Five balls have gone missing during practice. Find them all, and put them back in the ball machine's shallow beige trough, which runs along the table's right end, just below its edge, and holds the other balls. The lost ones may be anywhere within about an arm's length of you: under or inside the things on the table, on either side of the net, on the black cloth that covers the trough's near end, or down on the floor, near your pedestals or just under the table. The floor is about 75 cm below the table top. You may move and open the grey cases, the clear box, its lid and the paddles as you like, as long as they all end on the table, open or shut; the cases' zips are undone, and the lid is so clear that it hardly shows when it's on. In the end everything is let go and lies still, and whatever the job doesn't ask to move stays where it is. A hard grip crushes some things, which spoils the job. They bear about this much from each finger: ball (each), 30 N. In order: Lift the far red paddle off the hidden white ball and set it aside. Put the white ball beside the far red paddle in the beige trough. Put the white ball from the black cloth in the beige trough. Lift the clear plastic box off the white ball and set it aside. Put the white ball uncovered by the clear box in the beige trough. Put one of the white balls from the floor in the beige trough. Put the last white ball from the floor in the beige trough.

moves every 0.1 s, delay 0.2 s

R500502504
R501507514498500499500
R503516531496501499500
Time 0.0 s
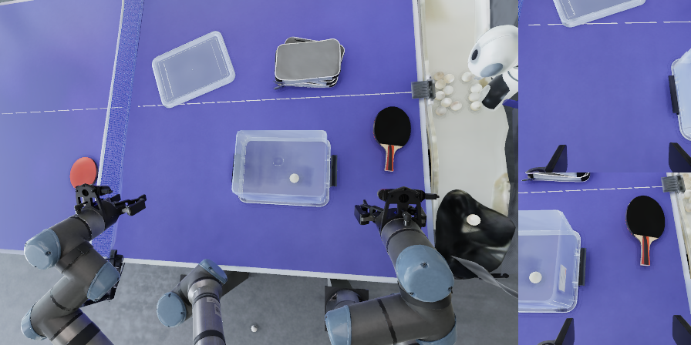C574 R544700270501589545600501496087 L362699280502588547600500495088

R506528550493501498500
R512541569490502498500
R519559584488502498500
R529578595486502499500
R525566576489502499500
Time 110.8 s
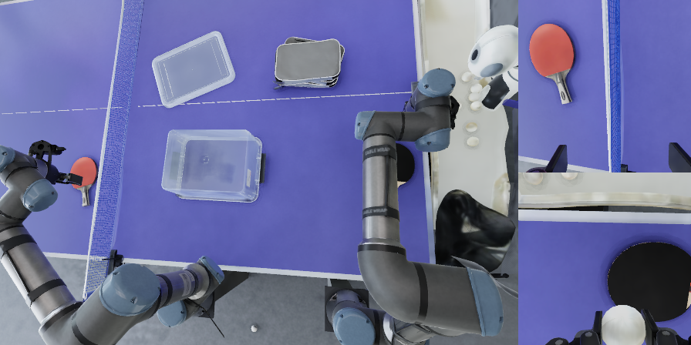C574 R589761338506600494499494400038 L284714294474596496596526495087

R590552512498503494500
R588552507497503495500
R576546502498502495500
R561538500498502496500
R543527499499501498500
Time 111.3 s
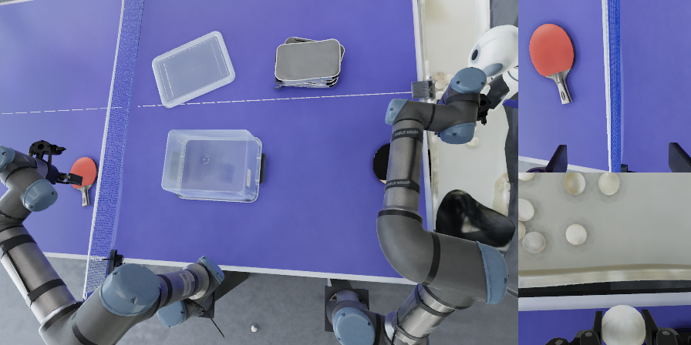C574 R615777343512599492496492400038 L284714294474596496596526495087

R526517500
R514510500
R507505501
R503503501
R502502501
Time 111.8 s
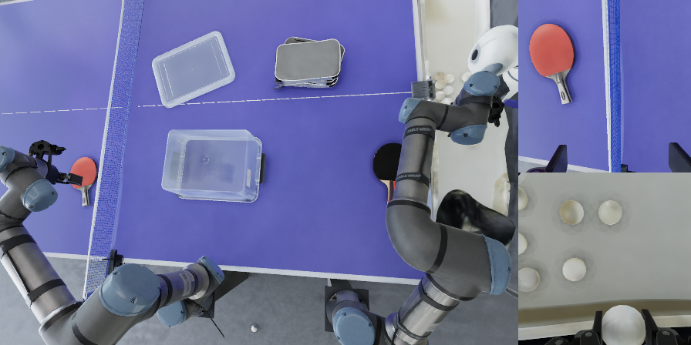C574 R628784342514599490495491401038 L284714294474596496596526495087

hold
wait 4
R502505499
R505510498
R507515498
R509519497
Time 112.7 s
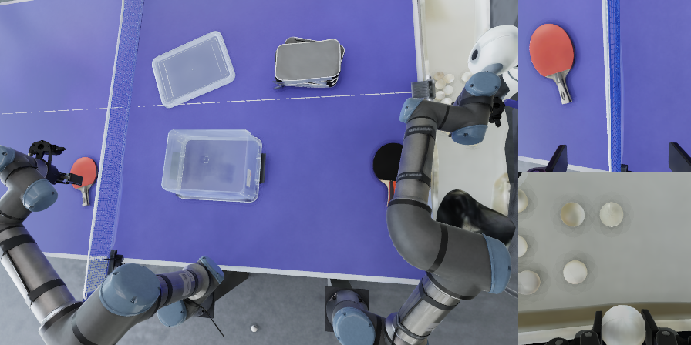C574 R629785343514599490495491401038 L284714294474596496596526495087

R510522496
R510523496
R511523496
R510522496
R510522496
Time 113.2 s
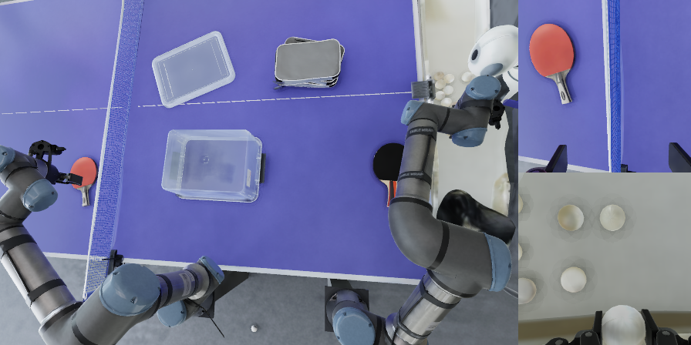C574 R631790342514599491495491401038 L284714294474596496596526495087

R510522496
R510522496
R510523496
R510523496
R510524496
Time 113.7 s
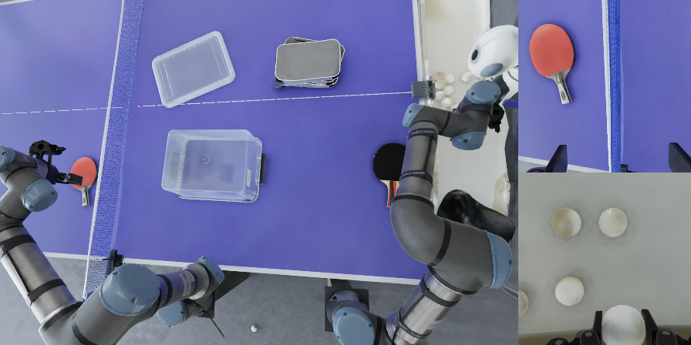C574 R635797341514599491495491401038 L284714294474596496596526495087

R510524496
R509522497
R508522497
R507523496
R506524496
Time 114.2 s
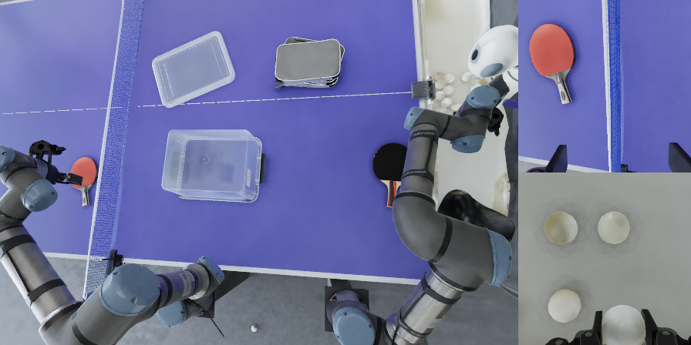C574 R638803341514599491495491401038 L284714294474596496596526495087

R505525496
R505525496
R505525496
R505525496
R504524496
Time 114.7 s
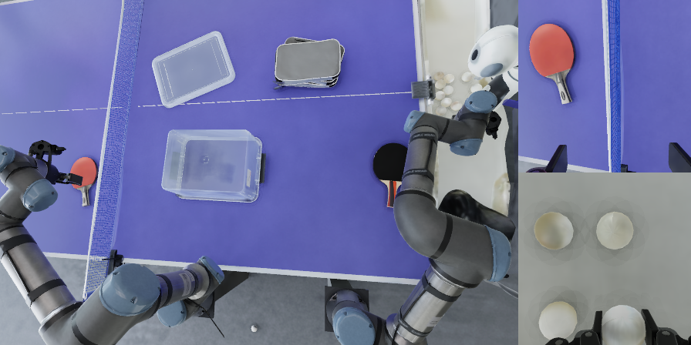C574 R639810340514599491495491401038 L284714294474596496596526495087

R503518497499500500511
R502512498499500500511
R501507498499500500511
R501503499500500500511
hold
